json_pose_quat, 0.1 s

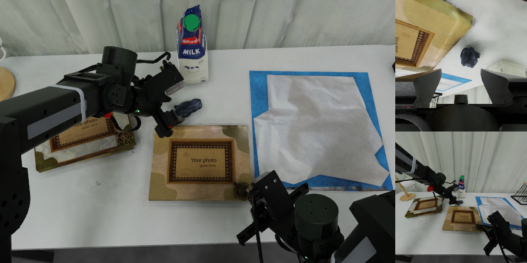R 330 -95 54, 66 54 -53, -61 79 5, 3. L 516 73 68, 30 -57 -77, 85 52 -5, 64. Camera 152 -5 702, 44 3 -90, 3 -100 -2
{"right": {"position": [0.330, -0.095, 0.054], "rotation": [0.451, -0.269, 0.832, 0.177], "gripper": 0.003}, "left": {"position": [0.516, 0.073, 0.068], "rotation": [0.283, 0.453, 0.824, -0.187], "gripper": 0.064}}

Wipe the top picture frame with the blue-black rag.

{"right": {"position": [0.328, -0.095, 0.058], "rotation": [0.468, -0.275, 0.823, 0.169], "gripper": 0.000}, "left": {"position": [0.523, 0.070, 0.064], "rotation": [0.278, 0.478, 0.812, -0.186], "gripper": 0.063}}
